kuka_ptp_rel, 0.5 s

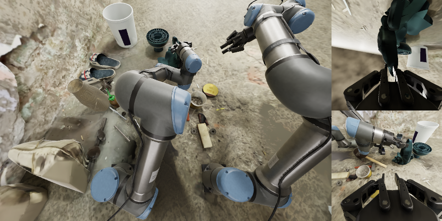R joints -100 -125 -62 -99 137 -112, 682 -318 265, -5 75 -66, 100 7 0, 33. L joints -112 -135 -84 15 121 157, 789 -63 223, 92 18 -34, -24 96 -15, 18. Camera 77 14 769, 40 0 -92, 0 -100 0

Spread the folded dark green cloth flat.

L: PTP_REL {A1 -0.87, A2 -1.77, A3 2.19, A4 -1.58, A5 -0.02, A6 -2.58}
L: GRIP(0.0)
